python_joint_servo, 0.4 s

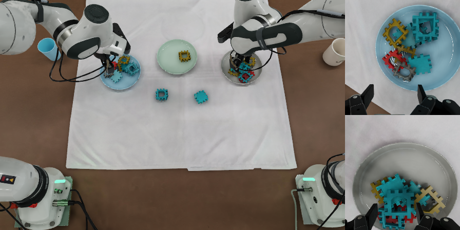R joints 18 32 11 -110 -11 128 -4, 501 -270 46, -16 -15 -98, 66 -75 1, 66. L joints -10 17 -16 -130 32 143 8, 498 327 95, 12 20 -97, -86 -47 -20, 75. Camera -86 26 1031, 34 1 -94, -1 -100 -2
right.servo_j([0.309, 0.551, 0.185, -1.919, -0.199, 2.239, -0.076])
right.gripper.move(0.066)
left.servo_j([-0.179, 0.297, -0.287, -2.266, 0.556, 2.500, 0.144])
left.gripper.move(0.075)

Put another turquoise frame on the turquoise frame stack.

right.servo_j([0.316, 0.584, 0.176, -1.894, -0.219, 2.238, -0.078])
right.gripper.move(0.065)
left.servo_j([-0.198, 0.296, -0.268, -2.279, 0.623, 2.519, 0.064])
